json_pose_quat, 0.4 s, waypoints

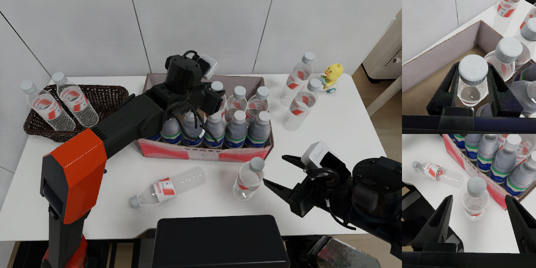R 153 -172 252, 62 60 -50, 70 -72 0, 65. L 397 -64 222, 63 -62 -47, -70 -71 0, 32. Camera -16 -10 708, 49 -1 -87, -3 -100 0
{"right": {"position": [0.153, -0.172, 0.252], "rotation": [0.188, -0.803, -0.325, -0.464], "gripper": 0.065}, "left": {"position": [0.397, -0.064, 0.222], "rotation": [0.195, 0.794, -0.324, 0.475], "gripper": 0.032}}

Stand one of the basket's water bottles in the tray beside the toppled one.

{"right": {"gripper": 0.066}, "left": {"position": [0.395, -0.065, 0.236], "rotation": [0.207, 0.777, -0.317, 0.503], "gripper": 0.000}}
